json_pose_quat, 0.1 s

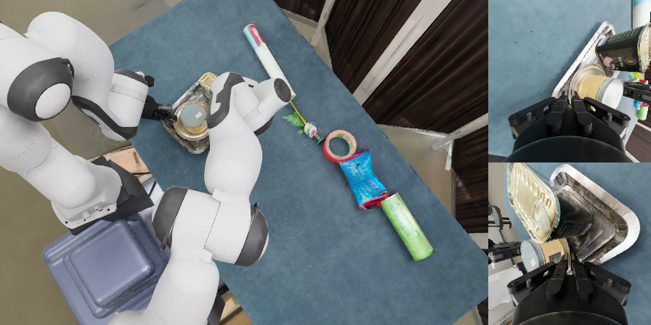R 432 222 28, -47 35 -81, 65 -49 -59, 5. L 312 315 26, 43 -32 -84, 68 -49 54, 6. Camera 274 -166 1230, 12 18 -98, 82 -57 0
{"right": {"position": [0.432, 0.222, 0.028], "rotation": [0.275, -0.851, -0.426, 0.140], "gripper": 0.005}, "left": {"position": [0.312, 0.315, 0.026], "rotation": [0.252, 0.856, 0.435, 0.122], "gripper": 0.006}}

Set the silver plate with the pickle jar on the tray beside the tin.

{"right": {"position": [0.437, 0.222, 0.027], "rotation": [0.260, -0.857, -0.426, 0.130], "gripper": 0.000}, "left": {"position": [0.318, 0.313, 0.029], "rotation": [0.258, 0.852, 0.436, 0.131], "gripper": 0.000}}
